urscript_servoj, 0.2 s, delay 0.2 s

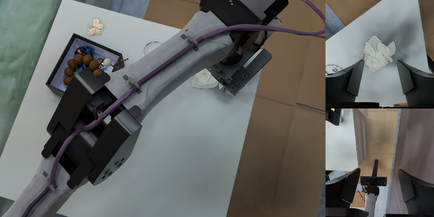R joints -10 85 110 -87 -5 -10, 272 -272 305, 47 1 -88, 2 -100 0, 87. L joints -31 144 129 -63 0 -1, 429 -32 19, 18 -11 -98, -50 -87 0, 74. Camera 144 -1 755, 25 7 -97, 27 -96 0
servoj([-0.1823, 1.4853, 1.9137, -1.5245, -0.0933, -0.1784]) # right
rq_move(0) # right
servoj([-0.5474, 2.5195, 2.2506, -1.0950, -0.0060, -0.0253]) # left
rq_move(39) # left

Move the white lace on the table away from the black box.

servoj([-0.5492, 2.5209, 2.2796, -1.1131, -0.0110, -0.0272]) # left
rq_move(36) # left
